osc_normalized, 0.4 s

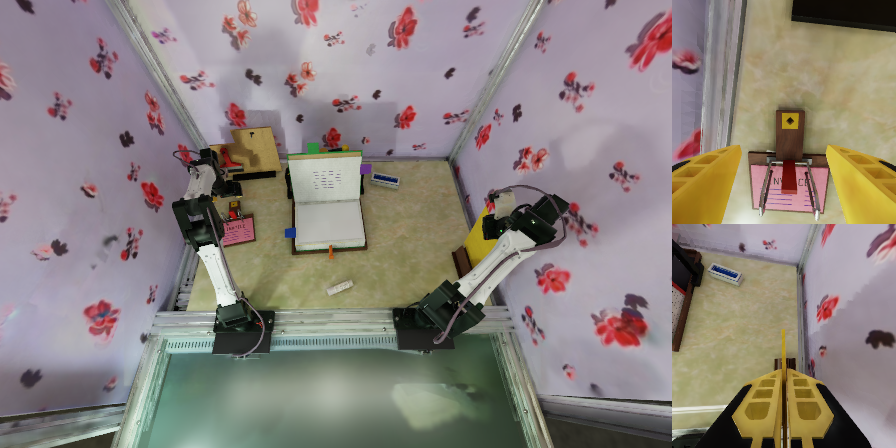R 223 -468 293, 64 -11 -76, 3 -98 17, 3. L 483 435 83, 22 9 -97, 23 -97 -4, 82. Camera -167 -2 963, 50 -1 -86, -2 -100 0

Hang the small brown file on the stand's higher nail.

[0.004, -0.013, 0.135, 0.027, 0.001, -0.004, 1.00, -0.001, -0.005, 0.005, 0.000, 0.000, 0.000, -0.75]
